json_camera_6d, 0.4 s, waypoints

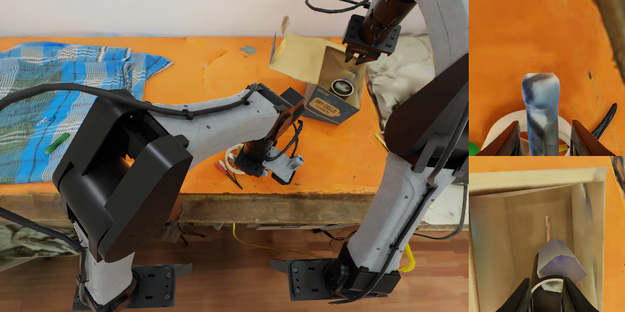R 295 -244 537, 9 14 99, 93 33 -13, 23. L 48 27 572, -2 42 91, -47 79 -38, 37. Camera 567, 2 -41 -91
{"right": {"position": [0.295, -0.244, 0.537], "rotation": [0.345, -0.933, 0.106, 0.935, 0.331, -0.130], "gripper": 0.023}, "left": {"position": [0.048, 0.027, 0.572], "rotation": [0.880, 0.439, -0.182, -0.475, 0.793, -0.381], "gripper": 0.037}}

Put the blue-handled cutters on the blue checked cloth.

{"right": {"position": [0.296, -0.244, 0.536], "rotation": [0.346, -0.933, 0.100, 0.934, 0.333, -0.127], "gripper": 0.023}, "left": {"position": [0.049, 0.026, 0.573], "rotation": [0.880, 0.439, -0.182, -0.475, 0.794, -0.379], "gripper": 0.000}}
